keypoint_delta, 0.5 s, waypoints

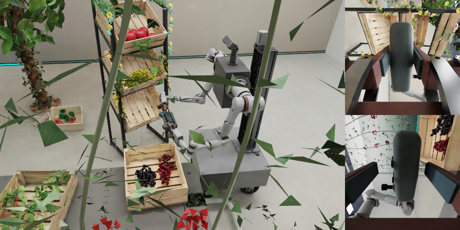R -53 1108 1624, 10 2 -100, -1 100 2, 77. L -28 1111 1484, -42 1 91, 0 -100 1, 33. Camera 1419, 0 56 83, 100 0 0

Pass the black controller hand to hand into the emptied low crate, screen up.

R501500491500496500501505500 L500500500500534500500467500
